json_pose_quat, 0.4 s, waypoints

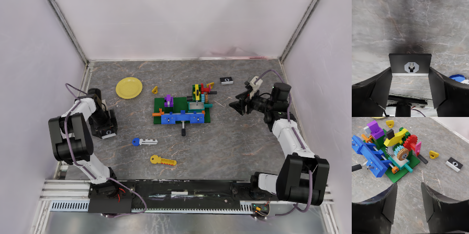R 345 -220 187, 61 73 -30, 77 -64 -1, 46. L 259 363 33, 5 4 -100, 33 -94 -2, 65. Camera -160 0 962, 48 4 -88, 2 -100 -3
{"right": {"position": [0.345, -0.220, 0.187], "rotation": [0.253, -0.732, -0.338, -0.535], "gripper": 0.046}, "left": {"position": [0.259, 0.363, 0.033], "rotation": [0.015, -0.986, -0.165, -0.030], "gripper": 0.065}}

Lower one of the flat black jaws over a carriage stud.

{"right": {"rotation": [0.252, -0.732, -0.339, -0.535], "gripper": 0.045}, "left": {"position": [0.303, 0.202, 0.103], "rotation": [0.076, -0.961, -0.067, -0.257], "gripper": 0.024}}
